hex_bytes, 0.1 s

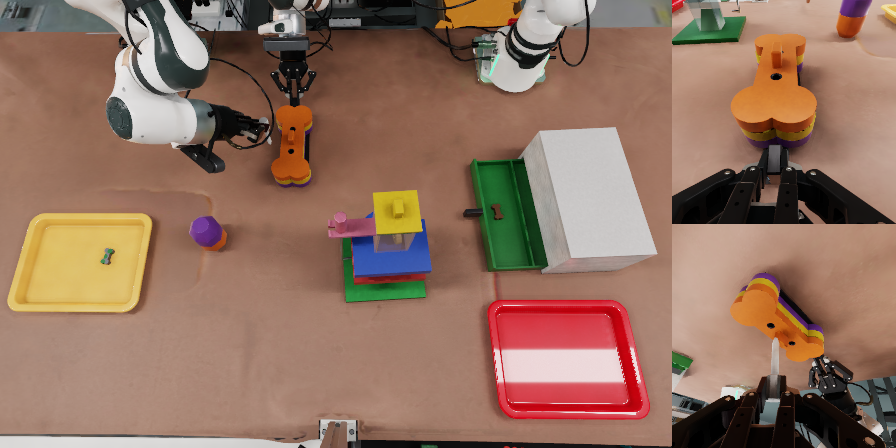R -199 831 568, 50 74 45, -76 13 64, 19. L -144 1000 763, 0 67 -75, -100 1 2, 17. Camera 1039, -2 93 35, 100 2 0

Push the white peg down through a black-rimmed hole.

8177D688A7F37E4832FF7800800800800800800FEE
